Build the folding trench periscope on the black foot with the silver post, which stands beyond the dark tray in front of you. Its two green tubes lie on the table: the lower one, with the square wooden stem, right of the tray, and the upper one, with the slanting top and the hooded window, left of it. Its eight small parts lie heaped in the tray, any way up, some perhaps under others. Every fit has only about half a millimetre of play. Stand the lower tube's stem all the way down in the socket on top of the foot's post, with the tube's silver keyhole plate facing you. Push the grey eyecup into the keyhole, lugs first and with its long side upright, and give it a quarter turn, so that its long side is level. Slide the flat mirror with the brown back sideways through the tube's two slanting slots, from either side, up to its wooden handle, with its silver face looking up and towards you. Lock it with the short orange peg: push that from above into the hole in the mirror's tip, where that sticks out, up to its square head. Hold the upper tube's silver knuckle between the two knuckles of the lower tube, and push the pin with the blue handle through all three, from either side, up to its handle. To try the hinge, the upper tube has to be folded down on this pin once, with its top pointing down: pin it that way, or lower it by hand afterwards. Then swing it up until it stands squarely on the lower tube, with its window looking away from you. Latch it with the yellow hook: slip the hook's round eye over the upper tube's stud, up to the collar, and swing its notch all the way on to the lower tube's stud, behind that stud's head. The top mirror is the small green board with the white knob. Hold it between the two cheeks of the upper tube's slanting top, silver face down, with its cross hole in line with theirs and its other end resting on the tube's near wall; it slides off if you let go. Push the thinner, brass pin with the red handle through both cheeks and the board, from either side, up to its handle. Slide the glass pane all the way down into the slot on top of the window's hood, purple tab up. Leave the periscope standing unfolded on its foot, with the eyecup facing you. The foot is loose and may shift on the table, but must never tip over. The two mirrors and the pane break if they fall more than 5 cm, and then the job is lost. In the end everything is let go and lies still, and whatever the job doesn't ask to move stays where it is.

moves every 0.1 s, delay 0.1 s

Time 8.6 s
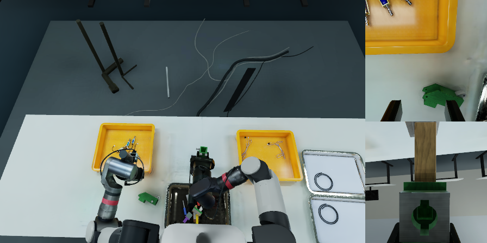C563 R522780346508539592401494511036e570722304 L435793316505599509600495497045e418749251

R498505495503500495490
R498506496502500496490
R499507496
R500508496
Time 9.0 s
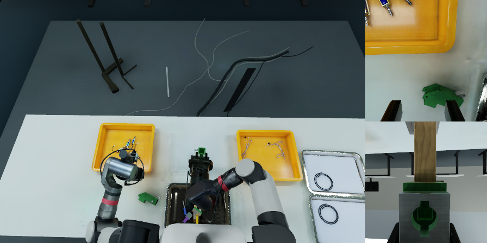C563 R520780346510533594401499511036e566724303 L435793316505599509600495497045e418749251

R501512496
R500500500500500500490
R500500500
hold
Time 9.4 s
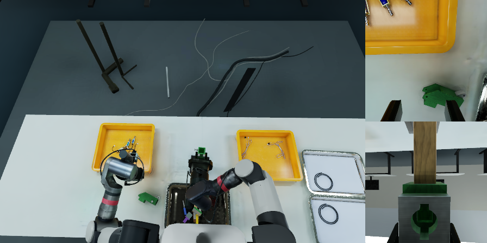C563 R520780346510532594401499511036e565725303 L435793316505599509600495497045e418749251

hold
hold
R499499500500500497490
R498497500500500494490
R497496502497500494490
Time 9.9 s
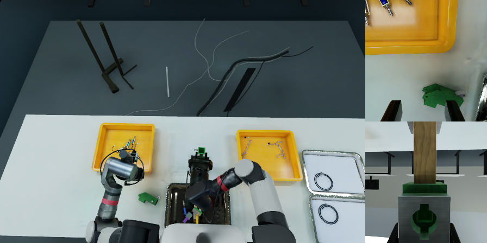C563 R520780346511533594401502511036e565724303 L435793316505599509600495497045e418749251

R496496504495500494490
R496495504496500496490
R496495504497500497490e491483506
R498497502e492485505
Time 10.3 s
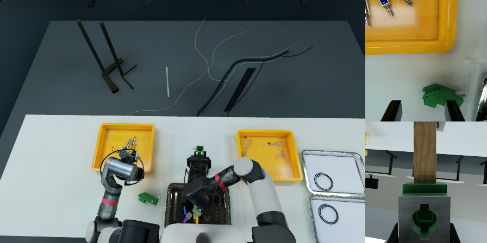C563 R519779347514538592401510511036e563721304 L435793316505599509600495497045e418749251

R497496501
R500500499
hold
hold
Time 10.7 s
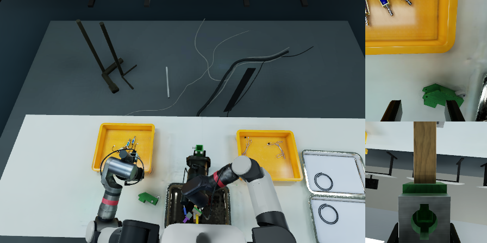C563 R519778348514538591401511511036e561718305 L435793316505599509600495497045e418749251

hold
R501501498502500502490
R502502496504500504490
R503503494505499505490
R503503494505499505490
R504503494505500504490
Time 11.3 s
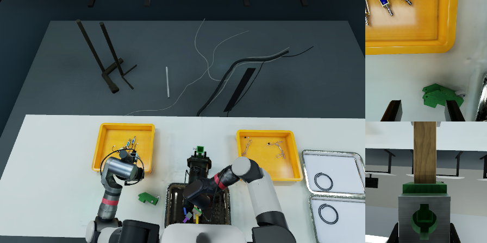C563 R519778346512533594401505511036e562720304 L435793316505599509600495497045e418749251

R504503495505500504490
R502504497503500503490
R501505499e508512495
R500505499e508513495
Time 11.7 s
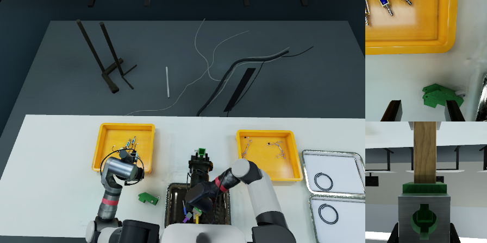C563 R520779345510528595401499511036e562723303 L435793316505599509600495497045e418749251

R502506500
R501504501
R501505500
R501505498
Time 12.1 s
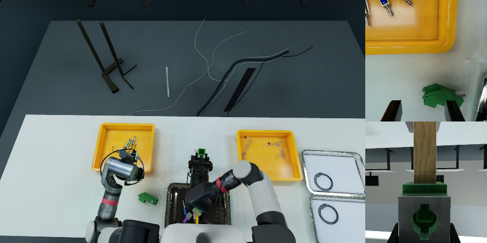C563 R520780345510527596401499511036e564726302 L435793316505599509600495497045e418749251

R501505498e505506497
R501505498e505506497
R501505498
R501505498
